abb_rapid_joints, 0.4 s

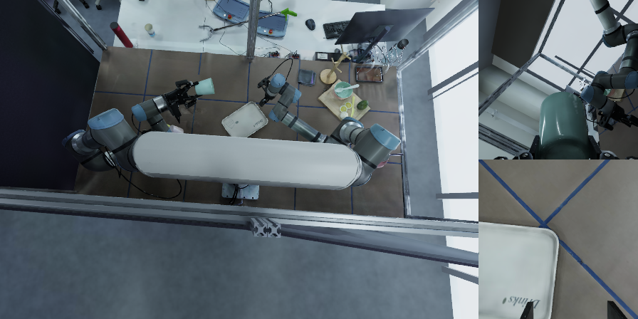R joints 43 -50 88 -86 119 14, 549 -140 139, 4 10 -99, 71 -70 -4, 87. L joints -48 -86 -137 -170 -98 30, 377 242 592, 52 -85 -10, -47 -19 -86, 60. Camera -145 16 1581, 18 1 -98, 6 -100 1
T_ROB_R: MoveAbsJ [42.9,-49.6,88.3,-86.0,119.1,14.2], vmax, fine, tool0;
T_ROB_R: g_MoveTo 87.4;
T_ROB_L: MoveAbsJ [-48.2,-86.4,-137.3,-170.0,-97.7,29.5], vmax, fine, tool0;
T_ROB_L: g_MoveTo 59.7;

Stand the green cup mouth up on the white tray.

T_ROB_R: MoveAbsJ [43.5,-43.5,86.3,-63.1,122.9,20.0], vmax, fine, tool0;
T_ROB_R: g_MoveTo 87.6;
T_ROB_L: MoveAbsJ [-48.2,-86.4,-137.3,-170.0,-97.8,29.5], vmax, fine, tool0;
T_ROB_L: g_MoveTo 19.4;
